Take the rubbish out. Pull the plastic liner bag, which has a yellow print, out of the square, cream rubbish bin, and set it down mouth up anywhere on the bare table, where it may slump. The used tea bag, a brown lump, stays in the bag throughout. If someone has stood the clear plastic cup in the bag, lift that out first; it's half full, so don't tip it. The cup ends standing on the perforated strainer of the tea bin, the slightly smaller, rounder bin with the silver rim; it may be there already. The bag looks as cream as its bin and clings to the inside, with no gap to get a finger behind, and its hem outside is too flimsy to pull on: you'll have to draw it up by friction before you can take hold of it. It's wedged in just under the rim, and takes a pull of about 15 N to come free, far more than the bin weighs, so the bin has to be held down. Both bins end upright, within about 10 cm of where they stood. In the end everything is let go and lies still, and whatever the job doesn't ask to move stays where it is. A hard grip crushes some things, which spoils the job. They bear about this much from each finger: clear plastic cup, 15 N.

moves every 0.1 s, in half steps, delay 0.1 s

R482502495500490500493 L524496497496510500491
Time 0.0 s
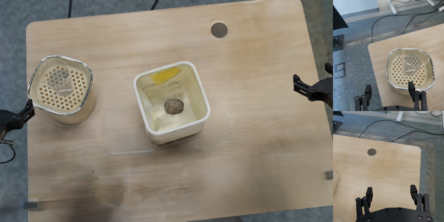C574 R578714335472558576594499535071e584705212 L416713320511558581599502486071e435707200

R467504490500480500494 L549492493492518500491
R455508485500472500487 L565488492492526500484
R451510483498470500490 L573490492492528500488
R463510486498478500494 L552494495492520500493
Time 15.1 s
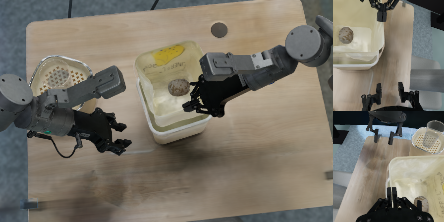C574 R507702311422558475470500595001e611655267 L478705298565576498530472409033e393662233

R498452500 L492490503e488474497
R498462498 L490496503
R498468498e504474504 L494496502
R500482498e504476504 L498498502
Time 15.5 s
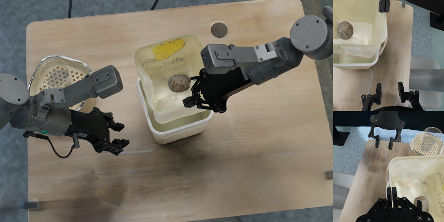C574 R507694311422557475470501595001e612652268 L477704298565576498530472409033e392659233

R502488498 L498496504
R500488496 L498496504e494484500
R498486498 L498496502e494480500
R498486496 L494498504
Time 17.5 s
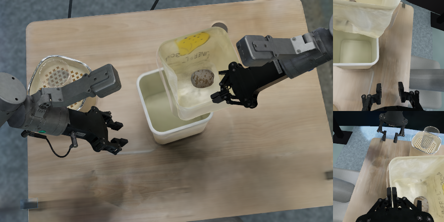C574 R522687311422557474469500595001e619645263 L476703298565576499530472409033e391656233

R574502505
R572504504
R572506504
R574510503
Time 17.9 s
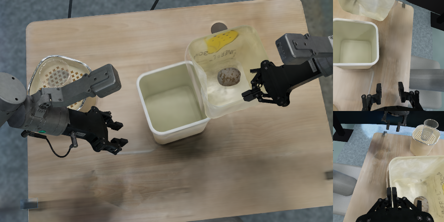C574 R536687312422557474469500595001e623642257 L476703298565576499530472409033e391656233

R578512505
R570522506
R566536506
R558542504
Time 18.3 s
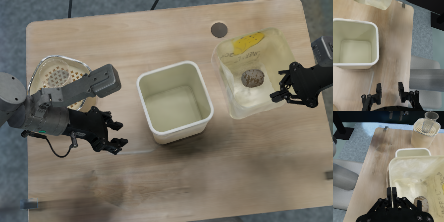C574 R550691312421556475469500595001e624630256 L476703298565576499530472409033e391656233

R542556503
R526568502
R518572497
R512576497e493540516
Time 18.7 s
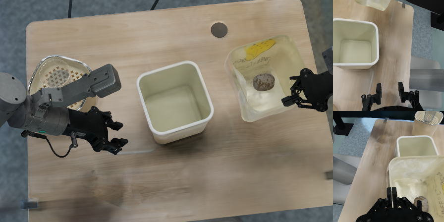C574 R557702313422557475469499595001e622628260 L476703298565576499530472409033e391656233

R506578496e491544515
R500576496
R500574496
R500566498
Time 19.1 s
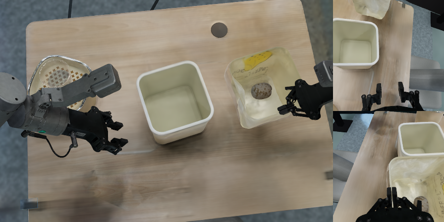C574 R559717313422557475469499595001e619636263 L476703298565576499530472409033e391656233

R502556498
R502546498
R500530498
R500524498
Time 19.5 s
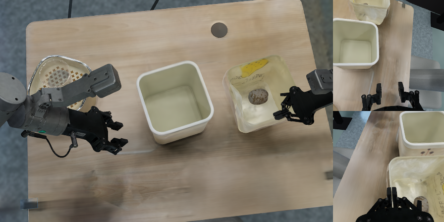C574 R559727313422557475469500595001e616641267 L476703298565576499530472409033e391656233

R500522500
R500522498
R498518498
R498516500
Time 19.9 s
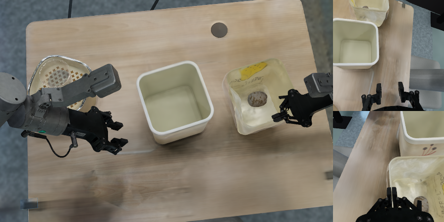C574 R559731313422557475469500595001e614643268 L476703298565576499530472409033e391656233

R498514500
R498514500
R498514500
R498508500
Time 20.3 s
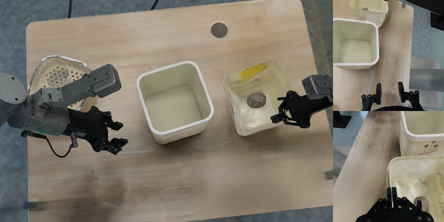C574 R559734313422557475469500595001e613645268 L476703298565576499530472409033e391656233

R500504498
R500504498
R500504498
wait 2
R500502498500500500529
R500502498500500500529
R500500500500500500522
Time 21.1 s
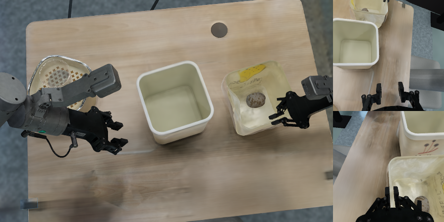C574 R559735313422557475469500595016e613646269 L476703298565576499530472409033e391656233

R500500500500500500506
hold
hold
hold
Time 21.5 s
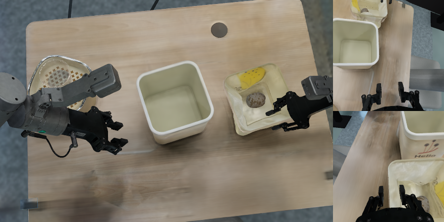C574 R559735313422557475469500595030e613646269 L476703298565576499530472409033e391656233

hold
hold
R508482500
R518466503
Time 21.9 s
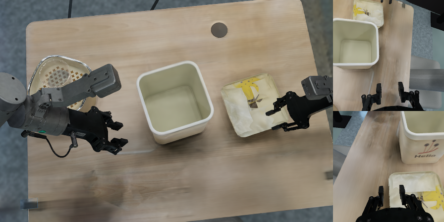C574 R559734313422557475469500595030e613645268 L476703298565576499530472409033e391656233

R533440510
R539424512
R537428514
R534442508
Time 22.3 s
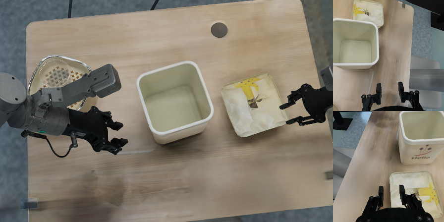C574 R565723314421557476470500596030e616639266 L476703298565576499530472409033e391656233

R524470501
R508488502
hold
hold
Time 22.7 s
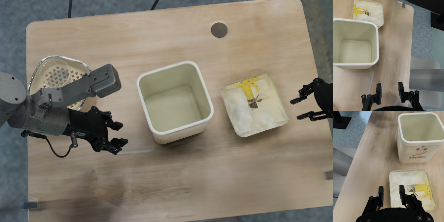C574 R569717315422558477471499596030e615631267 L476703298565576499530472409033e391656233

hold
hold
hold
hold
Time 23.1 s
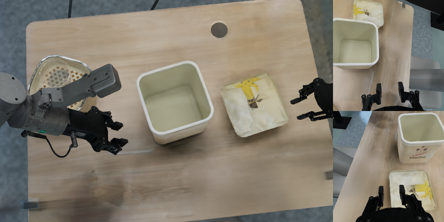C574 R569717315422558477471499596030e615631267 L476703298565576499530472409033e391656233

hold
hold
hold
hold
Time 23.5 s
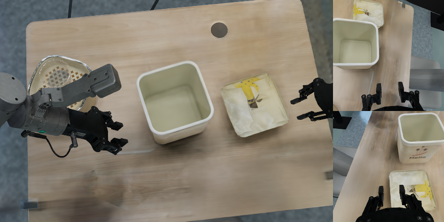C574 R569717315422558477471499596030e615631267 L476703298565576499530472409033e391656233

hold
hold
hold
hold
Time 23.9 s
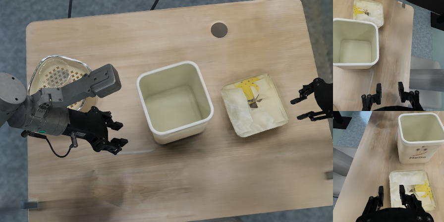C574 R569717315422558477471499596030e615631267 L476703298565576499530472409033e391656233

done
